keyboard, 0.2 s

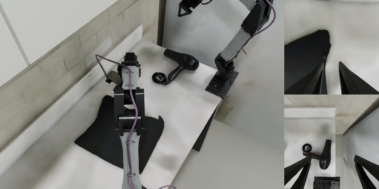R 206 670 1070, -40 88 25, 54 1 84, 90. L -99 902 735, -31 92 24, 55 -4 84, 31. Camera 974, 0 78 63, 100 0 0

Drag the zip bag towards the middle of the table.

L> r1 w1 x1
